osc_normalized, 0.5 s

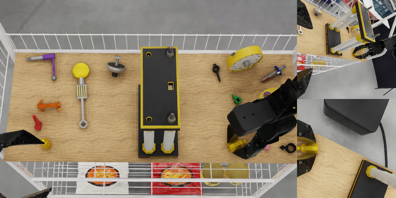R 508 -156 28, -16 35 -92, 91 42 0, 19. L 425 211 188, 32 -77 -55, -94 -18 -30, 78. Camera 238 30 1025, 35 0 -94, 1 -100 0

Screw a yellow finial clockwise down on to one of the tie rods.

[0.010, -0.016, 0.058, 0.001, -0.003, -0.003, 1.00, 0.000, 0.000, 0.000, 0.000, 0.000, 0.000, -0.66]
